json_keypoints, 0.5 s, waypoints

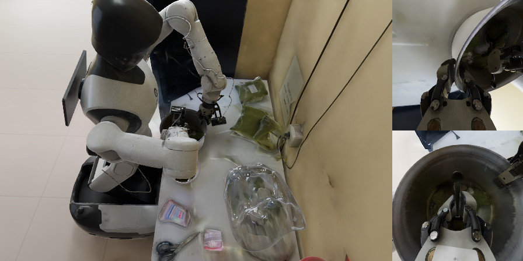R 226 58 100, 9 76 -64, 99 -10 1, 14. L 327 88 109, -18 -19 -97, -87 -43 24, 7. Camera 311 -726 1147, -1 59 -81, 100 3 1
{"right": {"points": [215.4, -33.6, 176.9, 209.2, 59.4, 99.5, 242.6, 55.9, 99.9]}, "left": {"points": [348.8, 110.1, 225.2, 315.6, 82.0, 112.5, 339.4, 93.6, 105.9]}}

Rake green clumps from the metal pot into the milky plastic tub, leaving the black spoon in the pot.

{"right": {"points": [225.1, -19.2, 199.1, 222.9, 45.1, 97.3, 242.8, 43.3, 97.7]}, "left": {"points": [348.9, 109.9, 225.3, 318.9, 83.3, 111.7, 336.4, 91.8, 106.9]}}
